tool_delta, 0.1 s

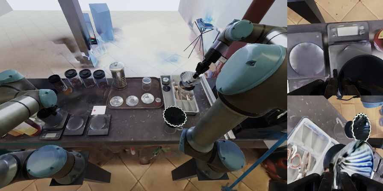R 330 492 553, -45 85 -28, -72 -53 -45, 6. L -553 647 371, 1 100 1, -100 1 5, 5. Camera 772, 1 78 63, 100 -1 0

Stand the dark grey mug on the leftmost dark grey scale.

R500500500500500500494 L500500494500500500530
